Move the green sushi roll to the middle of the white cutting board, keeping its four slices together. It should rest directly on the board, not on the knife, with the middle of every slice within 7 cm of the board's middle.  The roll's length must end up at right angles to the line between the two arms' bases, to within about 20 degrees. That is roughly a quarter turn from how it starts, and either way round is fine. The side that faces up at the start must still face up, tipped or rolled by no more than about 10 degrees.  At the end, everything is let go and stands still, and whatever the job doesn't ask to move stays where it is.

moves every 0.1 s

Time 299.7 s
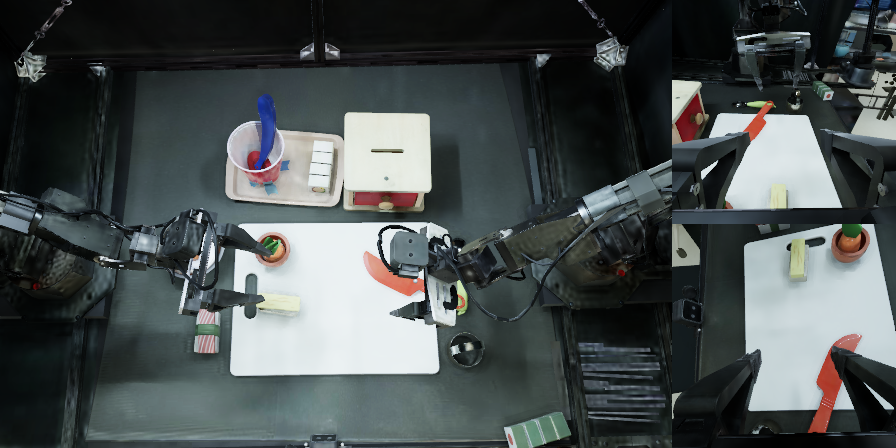C572 R522725297433573488501517598064 L475714301596525486511514598064

R511503490501499498500
R522507480502498495500
R519506479502496496500
R522506477502495495500
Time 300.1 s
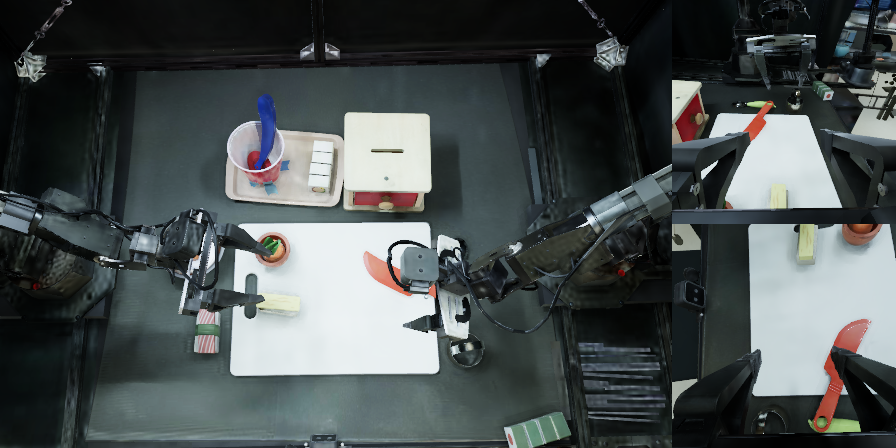C572 R528727293436576488500515599064 L475714301596525486511514598064

R525507476502497495500
R530508470502496494500
R521506478502496496500
R521505480502496495500
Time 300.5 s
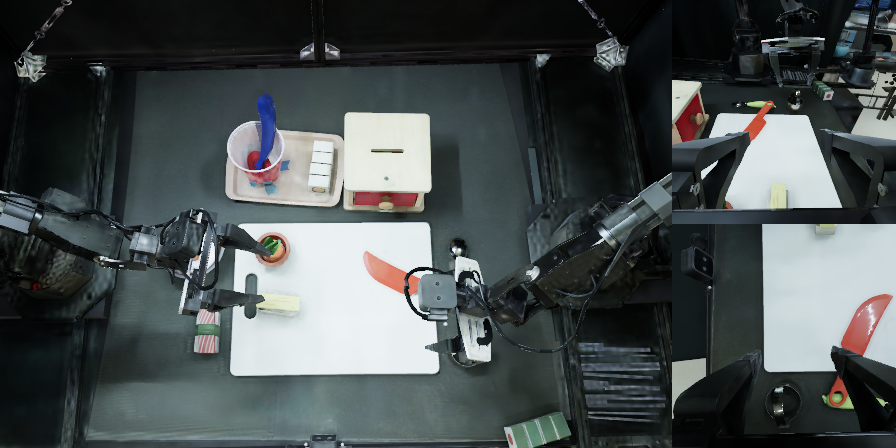C572 R536729285442580488498513599064 L475714301596525486511514598064

R524506478502497494500
R530507470502496493500
R521505477501497496500
R520504478501497496500
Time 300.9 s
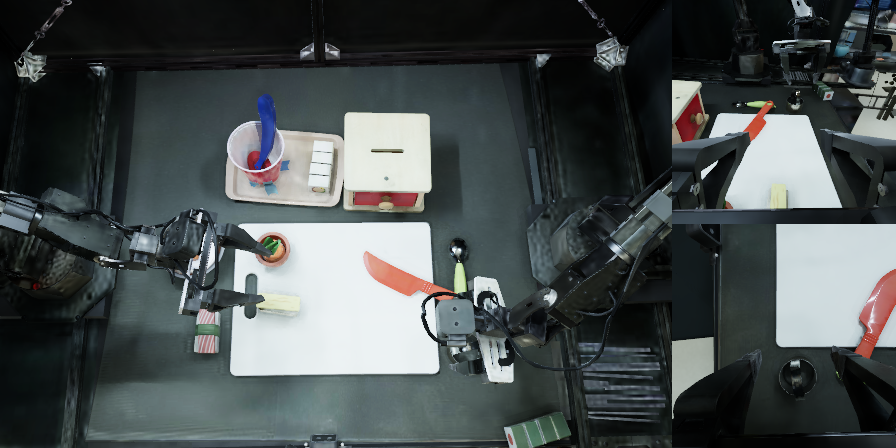C572 R545732278448585488495511599064 L475714301596525486511514598064

R523505476501497494500
R529505469502495493500
R519502476501497496500
R519501475501497496500
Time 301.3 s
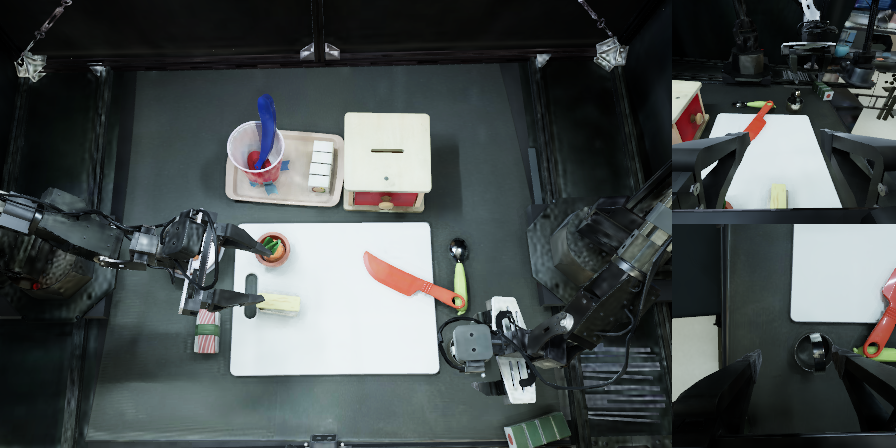C572 R554735271455589489492508599064 L475714301596525486511514598064

R522502473501497494500
R528503467501495493500
R519501476501497495500
R520502475501497495500
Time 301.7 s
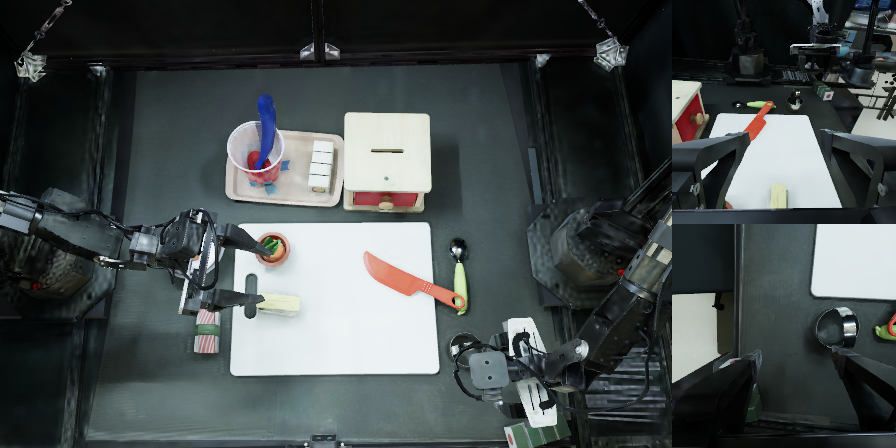C572 R562737264463592490489506599064 L475714301596525486511514598064

R523503473501497493500
R529504466501495492500
R520502476501497494500
R520503475501496493500
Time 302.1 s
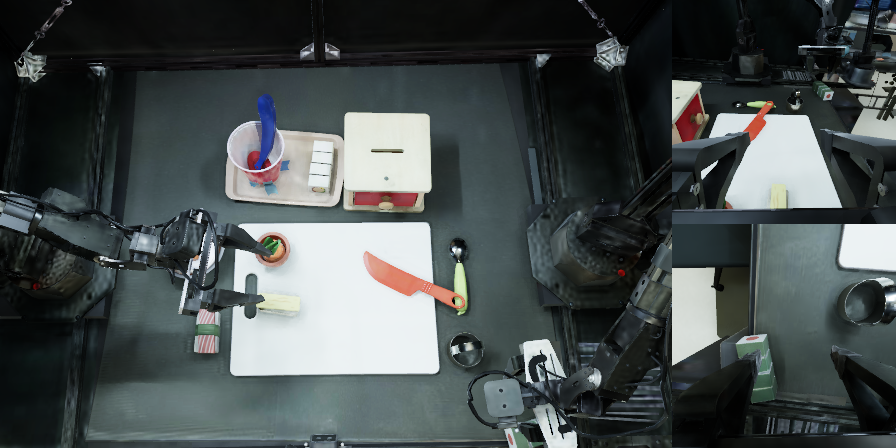C572 R570739256471595491486505599064 L475714301596525486511514598064

R522503475502495491500
R524504473502494491500
R520502476501495493500
R516503480501496493500
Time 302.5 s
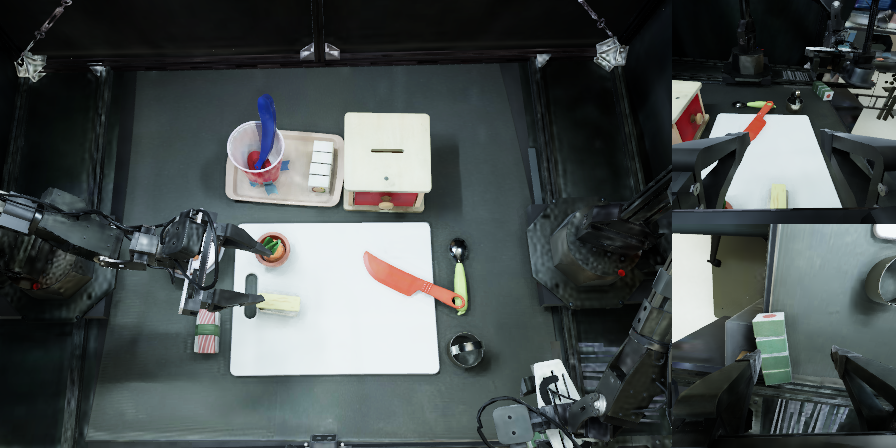C572 R578742250482598494481503598064 L475714301596525486511514598064

R514503482501496493500
R512502484501496493500
R509501487501496494500
R508500487500497495500
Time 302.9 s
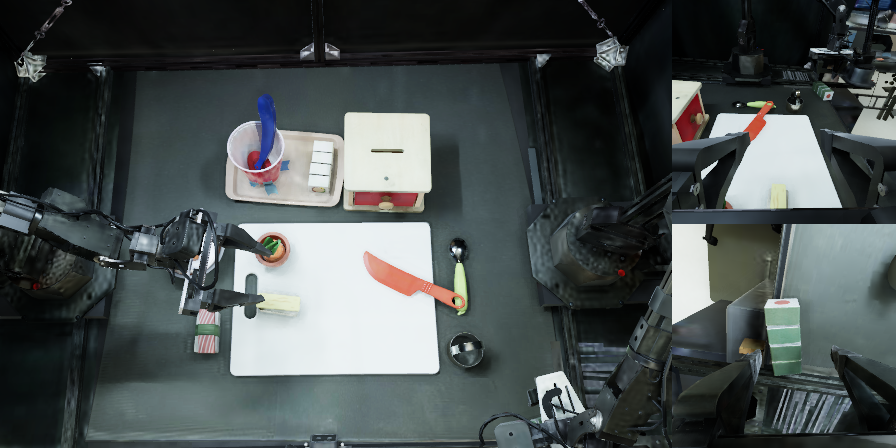C572 R581744247490599496477501597064 L475714301596525486511514598064

R508500489500497496500
R506499491500498498500
R505500491500497496500
R505501491500496494500
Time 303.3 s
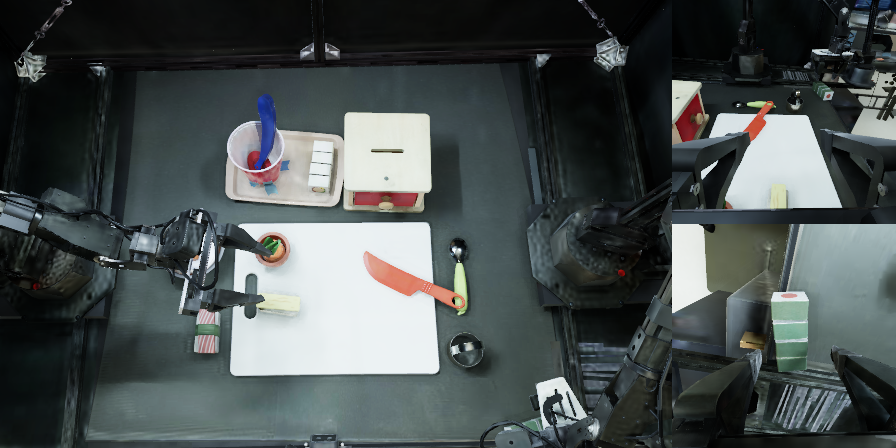C572 R583745245495600498474501596064 L475714301596525486511514598064

R503502492501496494500
R500499494500498497500
R499497495
R499496495
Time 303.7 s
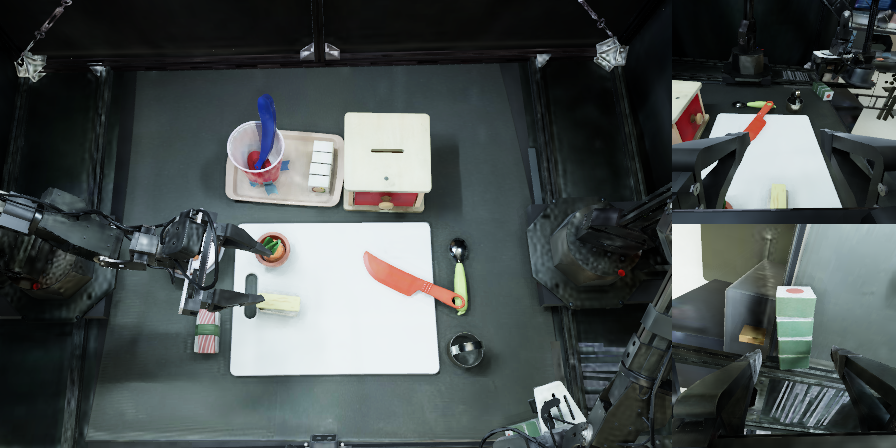C572 R584747244499600500471500596064 L475714301596525486511514598064

R498496495
R499496495
R498497495
R499497496
R499498498
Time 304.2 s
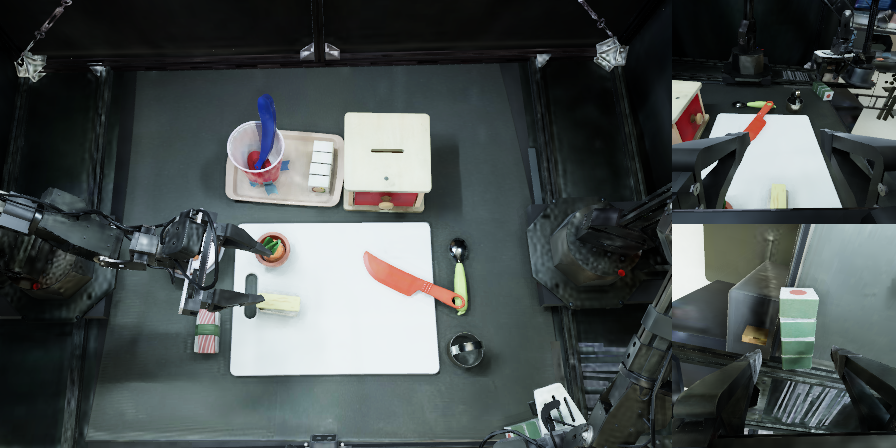C572 R584746243499600499471501596064 L475714301596525486511514598064

R500498498
hold
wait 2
R500512502500501500500
R499524504499502500500
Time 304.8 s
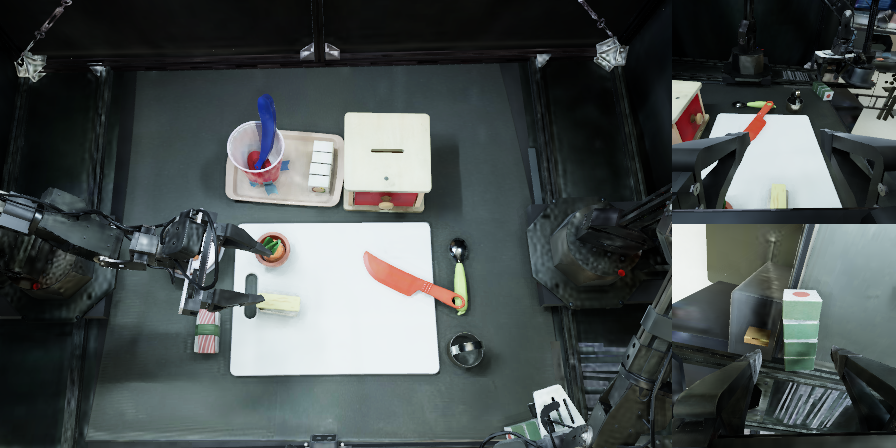C572 R584747243499600497471502596064 L475714301596525486511514598064

R500532506
R501533508
R501526506
R502519506
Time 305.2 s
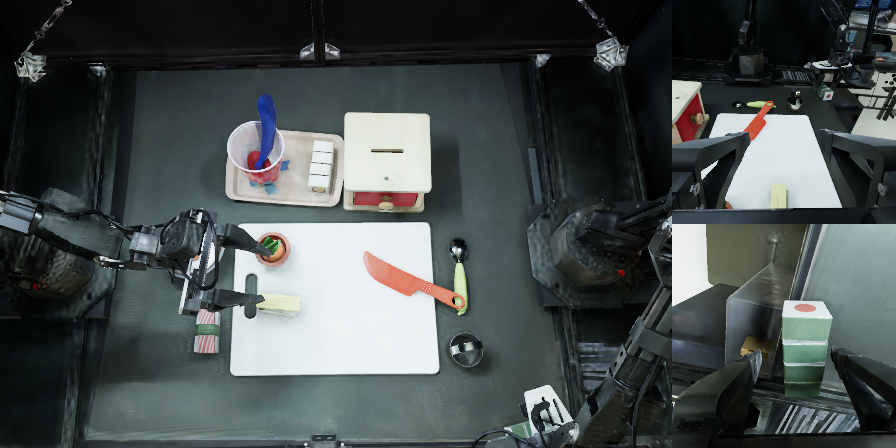C572 R583755243499600496472503596064 L475714301596525486511514598064

R502512506
R502508507
R502505507
R502505507
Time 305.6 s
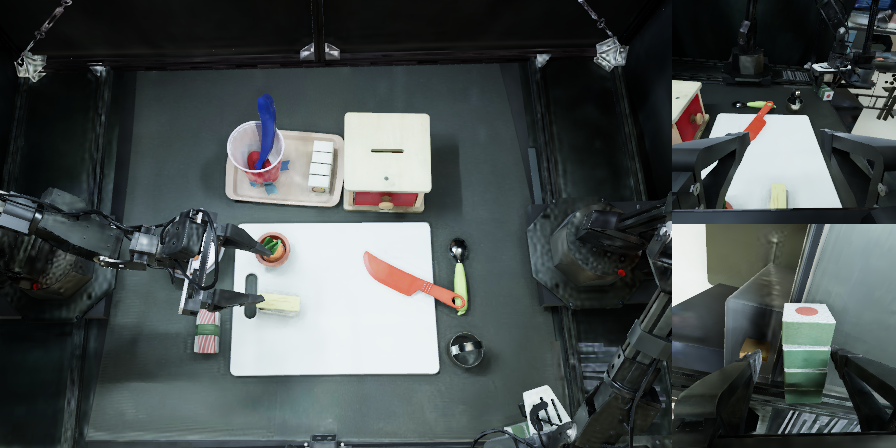C572 R583757242499600496472503596064 L475714301596525486511514598064

R502504506
R502505507
R501503505502501499466
R500502503501501500466
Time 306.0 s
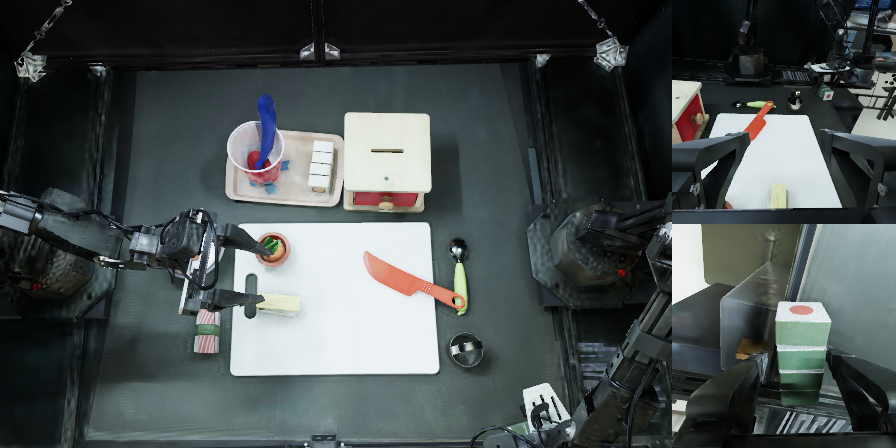C572 R584758244500600498473502596045 L475714301596525486511514598064

R500501502501500500478
R501500500500500500493
R501500501500500500493
R500500500500500500493
R500492501
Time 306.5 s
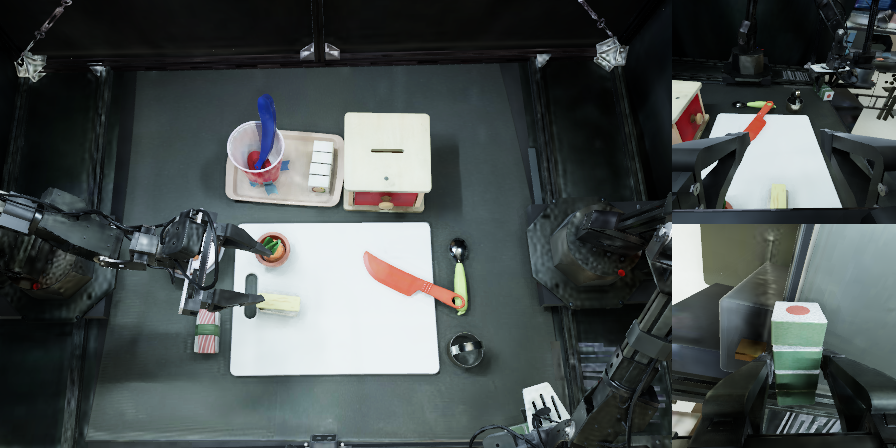C572 R584758244500600498473502596038 L475714301596525486511514598064

R501483501
R500467499
R499456496
R498465493
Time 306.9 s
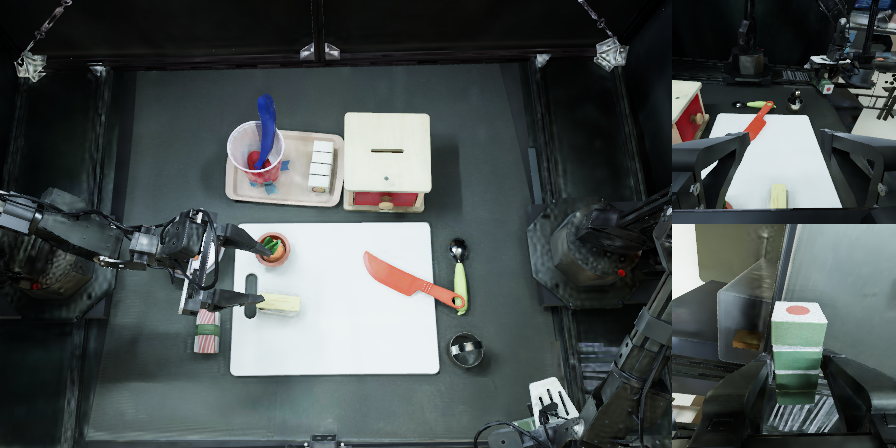C572 R584751246500600501473499596038 L475714301596525486511514598064

R497479492497500501490
R498490493
R498493493
R498493493
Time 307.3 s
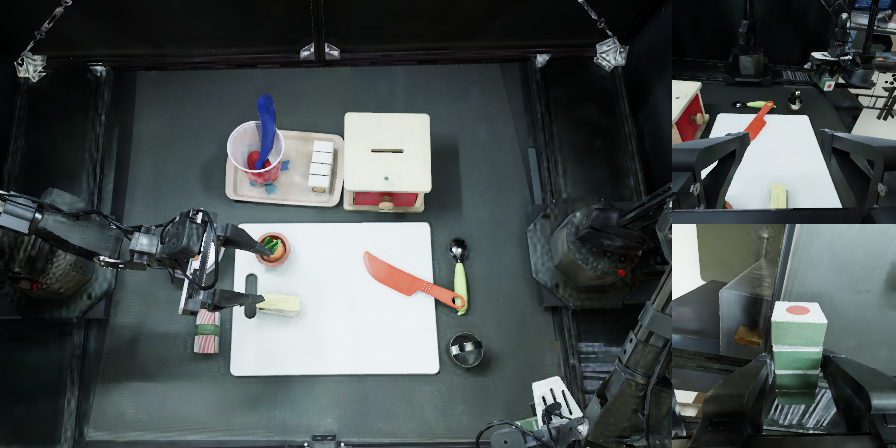C572 R584748246500600500473500596038 L475714301596525486511514598064

R498493492497499501490
R499495494
R500497497
R500498498
